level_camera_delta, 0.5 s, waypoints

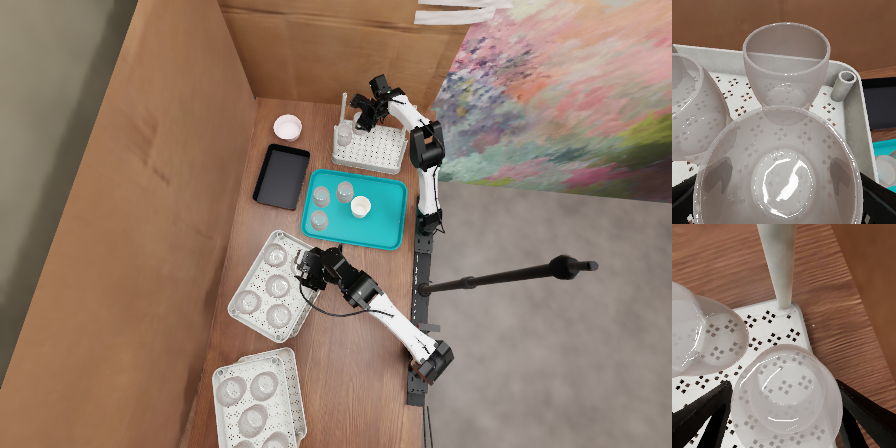R 107 1204 779, -45 87 18, 41 2 91, 68. L -100 1012 148, -77 59 26, 32 0 95, 71. Camera 1310, 0 96 27, 100 0 0

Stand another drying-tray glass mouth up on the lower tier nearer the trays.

R501499504501501499474 L506506501499502498515
